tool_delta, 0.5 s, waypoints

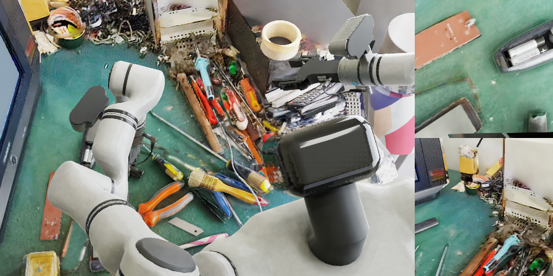R 172 773 688, -68 56 47, 57 0 82, 61. L -179 940 552, -16 98 6, 41 1 91, 22. Camera 956, 0 83 56, 100 0 0

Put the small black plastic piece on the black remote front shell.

R500500500500500500501 L503486482496500520489
